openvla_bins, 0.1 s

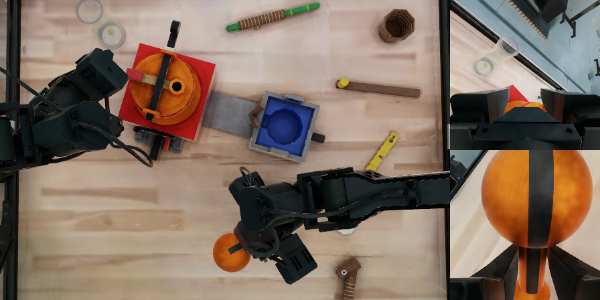R 46 163 765, -45 54 71, -51 -81 30, 23. L -199 -138 678, 28 -72 63, 72 -28 -64, 44. Camera 865, -1 -4 -100

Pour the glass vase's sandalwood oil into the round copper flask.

126 125 124 148 103 116 0 121 122 130 116 153 110 161
